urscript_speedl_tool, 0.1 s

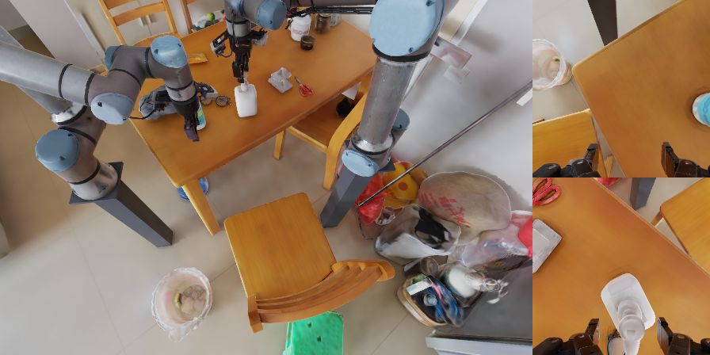R -84 665 817, -1 100 0, -24 0 -97, 62. L -237 699 575, 0 100 0, -10 0 100, 66. Camera 855, 0 87 49, 100 0 0

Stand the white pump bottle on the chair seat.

speedl(in_tool([-0.001, 0.000, 0.070, 0.00, 0.00, 0.00]), a=5) # right
rq_move(75) # right
speedl(in_tool([0.000, 0.000, 0.000, 0.00, 0.00, 0.00]), a=5) # left
rq_move(64) # left
